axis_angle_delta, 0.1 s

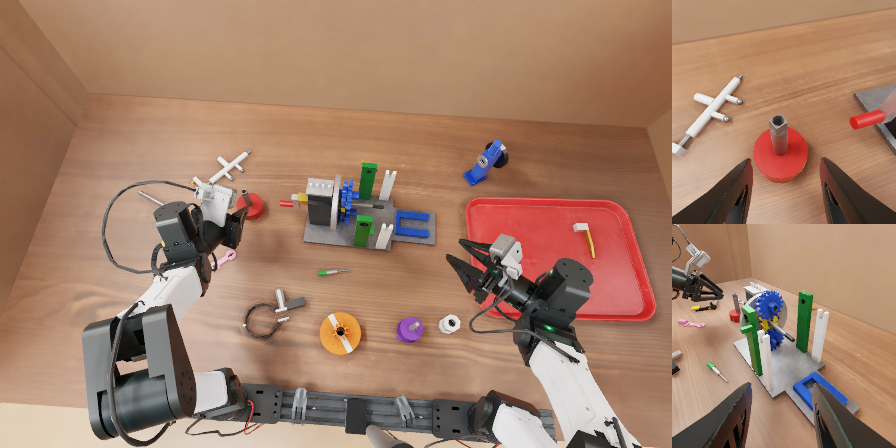R 296 -169 182, 61 78 -17, 79 -62 -1, 40. L 390 294 102, 83 -25 -49, -28 -96 1, 45. Camera 36 57 868, 40 1 -92, 7 -100 2

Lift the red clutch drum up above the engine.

right position: 0.0 0.0 0.0; gripper: 4.1
left position: -0.3 0.5 -0.4; rotation: 0.23 0.19 0.95 2.1; gripper: 4.6
